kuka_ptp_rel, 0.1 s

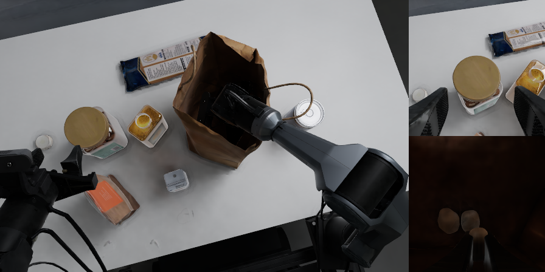R joints 50 121 -84 -15 65 -22, 342 -132 54, 4 -24 -97, 88 -46 15, 8. L joints -14 65 -65 0 51 0, 314 238 296, 69 -13 -71, -19 -98 0, 60. Camera 204 15 791, 16 -6 -99, -25 -97 2

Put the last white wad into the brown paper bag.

R: PTP_REL {A1 -0.06, A2 0.12, A3 0.08, A4 0.03, A5 0.09, A6 0.07}
R: GRIP(6.9)
L: GRIP(60.3)
